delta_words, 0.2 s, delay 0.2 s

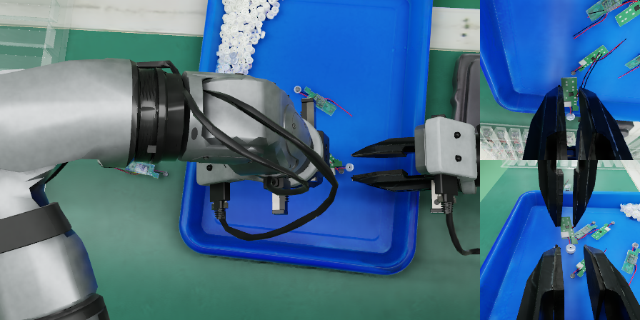R 72 635 103, -94 33 1, 2 1 100, 17. L 22 638 101, 25 97 -1, 0 1 100, 12. Camera 711, -8 98 17, 100 8 0

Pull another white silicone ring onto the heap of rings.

R left 7 down 5 near 2 tipaway 0 close 1 L right 0 tipaway 0 close 12
